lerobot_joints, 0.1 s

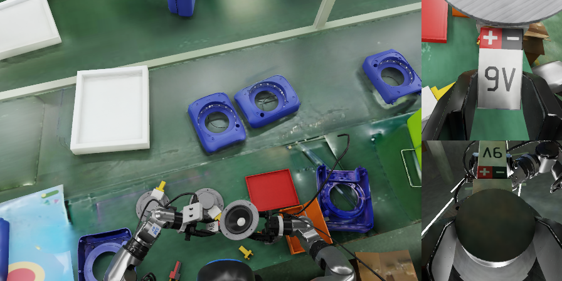R joints -38 -60 65 15 -99 32 -69, 228 -77 164, 9 99 6, -97 7 21, 52. L joints -46 57 -35 -9 -45 32 -59, 231 23 146, -15 -88 -45, -97 5 23, 31. Camera 47 34 1167, 42 -2 -91, -6 -100 0
{"right_j1.pos": -37.7, "right_j2.pos": -60.2, "right_j3.pos": 64.7, "right_j4.pos": 15.0, "right_j5.pos": -99.3, "right_j6.pos": 32.0, "right_j7.pos": -69.0, "right_grip.pos": 63, "left_j1.pos": -45.6, "left_j2.pos": 57.3, "left_j3.pos": -34.6, "left_j4.pos": -9.4, "left_j5.pos": -45.1, "left_j6.pos": 32.0, "left_j7.pos": -59.5, "left_grip.pos": 38}

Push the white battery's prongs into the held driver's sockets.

{"right_j1.pos": -37.7, "right_j2.pos": -60.5, "right_j3.pos": 64.7, "right_j4.pos": 14.5, "right_j5.pos": -99.3, "right_j6.pos": 32.0, "right_j7.pos": -68.7, "right_grip.pos": 13, "left_j1.pos": -44.6, "left_j2.pos": 58.3, "left_j3.pos": -34.7, "left_j4.pos": -8.4, "left_j5.pos": -44.5, "left_j6.pos": 29.2, "left_j7.pos": -60.9, "left_grip.pos": 0}
